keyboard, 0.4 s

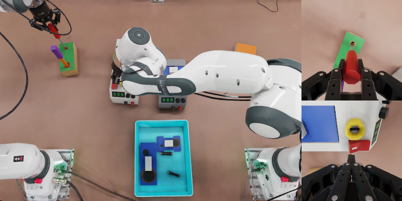R -183 881 415, -40 91 3, -8 0 -100, 0. L -469 832 635, -1 100 -2, 85 2 53, 27. Camera 1054, -1 95 32, 100 1 0

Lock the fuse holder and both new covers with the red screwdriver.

L> f3 s1 x26
